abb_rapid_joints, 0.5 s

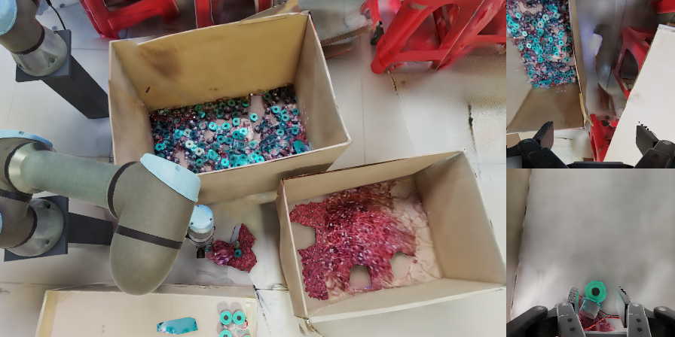R joints 67 -20 123 -189 -104 -17, 387 -347 63, -15 -18 -97, 5 98 -19, 45. L joints 72 -126 111 -104 -83 -14, 377 318 825, 49 -2 -87, 3 100 0, 88. Camera 571 -405 1304, 3 25 -97, 99 -12 0
T_ROB_R: MoveAbsJ [67.5,-19.8,122.8,-189.5,-103.7,-17.5], vmax, fine, tool0;
T_ROB_R: g_MoveTo 44.7;
T_ROB_L: MoveAbsJ [72.0,-126.2,111.0,-103.7,-83.0,-13.8], vmax, fine, tool0;
T_ROB_L: g_MoveTo 87.6;

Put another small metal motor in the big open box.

T_ROB_R: MoveAbsJ [66.4,-15.1,120.3,-191.9,-103.8,-18.5], vmax, fine, tool0;
T_ROB_R: g_MoveTo 44.3;
